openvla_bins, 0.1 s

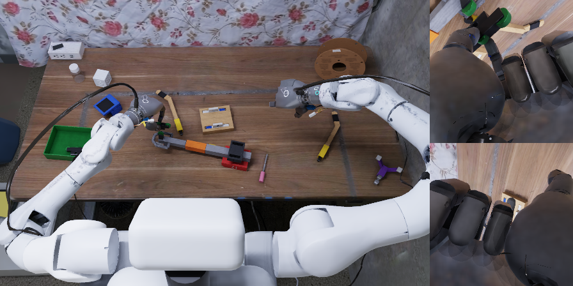R 243 -116 1214, 26 6 96, 83 50 -26, 58, tips -61 -129 237, -58 -198 237, -23 -145 131, -4 -146 130, 13 -153 123. L -195 -67 1301, 2 44 90, 5 -90 44, 11, tips -54 162 214, -57 182 214, -29 158 121, -10 158 117, 5 162 110. Camera 1252, 0 -50 -87

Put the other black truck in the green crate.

128 128 128 128 128 128 164 128 128 128 128 128 128 128 128 128 128 128 128 128 128 128 121 127 129 128 127 128 0 128 128 128 128 128 128 128 128 128 128 128 128 128 128 128
